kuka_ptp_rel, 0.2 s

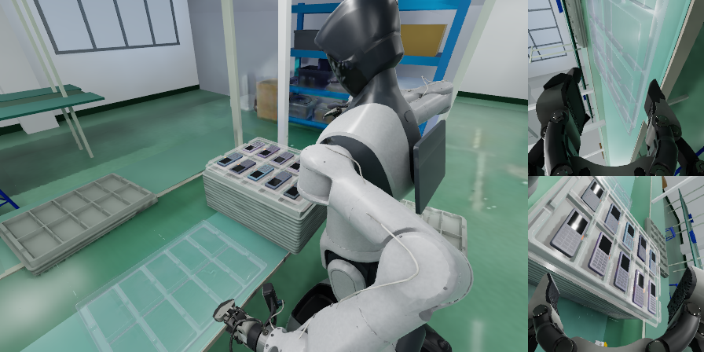R joints -33 23 33 -118 -89 -28 -80, 232 -253 363, -3 97 -24, 61 21 76, 120. L joints -9 68 57 -102 125 36 28, 69 532 83, 92 11 -37, -37 -4 -93, 60. Camera -245 710 764, 58 -61 -54, -73 -69 0

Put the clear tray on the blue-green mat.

R: GRIP(120.6)
L: PTP_REL {A1 0.84, A2 0.23, A3 -0.55, A4 -0.73, A5 -0.41, A6 -0.12, A7 0.19}
L: GRIP(60.2)
